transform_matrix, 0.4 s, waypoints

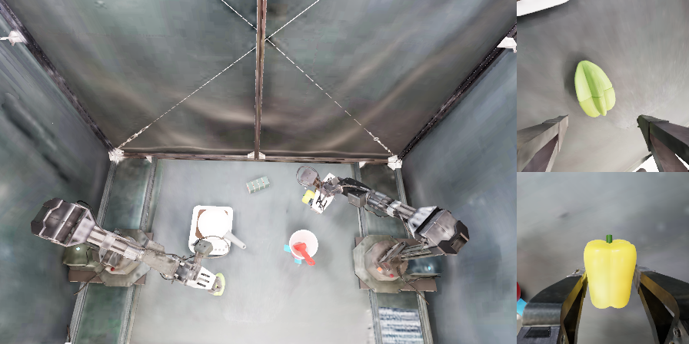R 223 -216 86, 15 32 -94, 87 -49 -3, 39. L -97 142 83, -9 -44 -89, -31 -84 44, 69. Camera -220 5 1234, 43 -1 -90, 2 -100 2
right matrix: 0.471 0.870 0.146 0.223 0.809 -0.492 0.320 -0.216 0.350 -0.032 -0.936 0.086; gripper: 0.039
left matrix: 0.947 -0.311 -0.086 -0.097 -0.316 -0.841 -0.439 0.142 0.064 0.442 -0.895 0.083; gripper: 0.069

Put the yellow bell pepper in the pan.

right matrix: 0.164 0.986 0.004 0.177 0.929 -0.156 0.336 -0.066 0.332 -0.052 -0.942 0.123; gripper: 0.022
